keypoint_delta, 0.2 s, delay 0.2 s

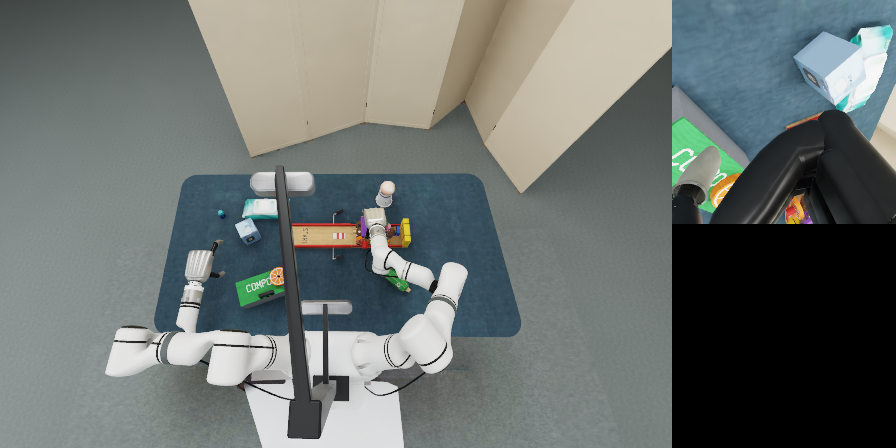R 103 1158 528, -40 91 0, 0 0 100, 87, tips -23 77 137, -30 156 144, -32 80 87, -42 81 67, -56 83 55. L -439 1065 365, 38 81 45, 0 -49 87, 103, tips -1 69 141, 8 164 142, 18 80 84, 35 78 77, 50 82 63. Camera 1260, -2 90 43, 100 2 0

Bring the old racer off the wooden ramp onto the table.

R500473499501500515500500482t500500500i500500500
